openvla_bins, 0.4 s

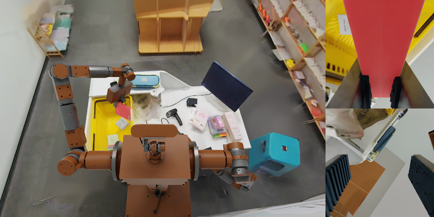R 58 126 1158, -55 -67 51, -56 -16 -81, 55. L -292 -26 1142, -33 66 67, -55 44 -71, 11. Camera 1370, 1 -47 -88

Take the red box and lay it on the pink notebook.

85 121 125 158 151 77 159 204 127 166 114 138 150 0
